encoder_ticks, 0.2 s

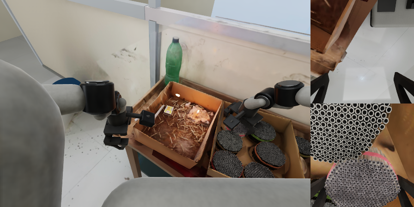R joints -47 66 -65 -100 -26 -6 -61, 444 -281 38, 0 0 -100, 83 56 0, 89. L joints -54 72 -75 -141 -6 58 -57, 345 173 120, -1 -1 -100, -100 0 1, 89. Torso joints 640. Base. Camera 64 60 572, 69 1 -72, 1 -100 0
1510,2797,1306,913,1756,1976,1358,89,1436,2869,1197,439,1984,2711,1403,89,640,0,0,2048

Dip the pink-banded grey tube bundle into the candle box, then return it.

1510,2799,1306,913,1756,1976,1358,90,1436,2869,1197,439,1984,2711,1403,89,640,0,0,2048
